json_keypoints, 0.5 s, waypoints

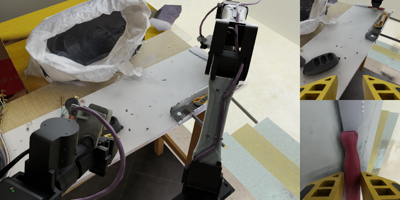R 308 -631 14, 2 -14 -99, 12 -98 14, 19. L 190 -99 192, 44 -75 -50, -86 -51 1, 29. Camera -123 2 701, 51 -37 -78, -59 -81 0
{"right": {"points": [305.0, -614.6, 133.2, 305.4, -611.8, 11.6, 310.2, -650.6, 17.2]}, "left": {"points": [137.0, -9.5, 251.2, 168.8, -111.8, 191.8, 210.9, -86.8, 191.6]}}

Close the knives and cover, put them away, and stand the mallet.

{"right": {"points": [300.3, -605.3, 200.6, 302.6, -611.3, 80.4, 302.1, -631.1, 83.0]}, "left": {"points": [136.2, -9.7, 250.8, 168.5, -112.1, 191.7, 211.2, -86.3, 191.4]}}
